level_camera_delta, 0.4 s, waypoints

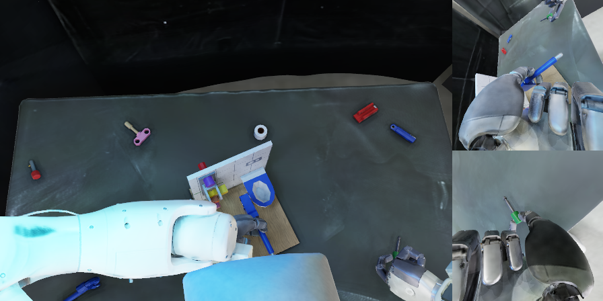R 404 990 75, 17 78 60, 96 1 -28, 15, tips -39 -84 195, -36 -104 194, -20 -77 98, -1 -80 91, 17 -86 81. L 75 855 123, 89 45 10, -41 87 -29, 10, tips -41 89 191, -41 106 191, -20 75 101, 1 78 94, 18 84 83. Camera 1037, 0 94 33, 100 0 0

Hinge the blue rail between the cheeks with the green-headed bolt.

R500500500500500500485t500500500i500500500m500500500r500500500 L447519480499502506490t500500500i500500500r500500500
